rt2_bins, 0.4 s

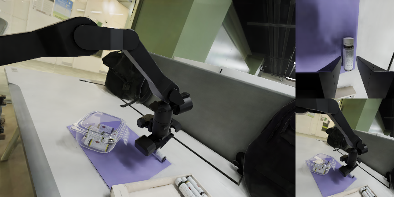R 574 -100 40, 39 1 -92, 92 3 39, 30. Camera 129 -321 318, 77 60 -23, 64 -69 34

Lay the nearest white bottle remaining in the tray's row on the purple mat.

0 113 100 159 127 122 113 160
